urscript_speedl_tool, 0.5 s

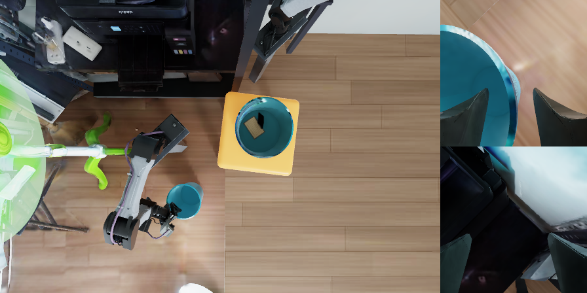R -3 550 619, -58 56 59, 71 -1 70, 87. L -211 1180 -328, 67 58 -46, -65 17 -74, 51. Camera 1404, 1 100 2, 100 -1 0

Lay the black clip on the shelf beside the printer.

speedl(in_tool([0.000, 0.000, 0.000, 0.00, 0.00, 0.00]), a=5) # right
rq_move(0) # right
speedl(in_tool([0.026, -0.001, -0.017, 0.00, 0.00, 0.00]), a=5) # left
rq_move(93) # left
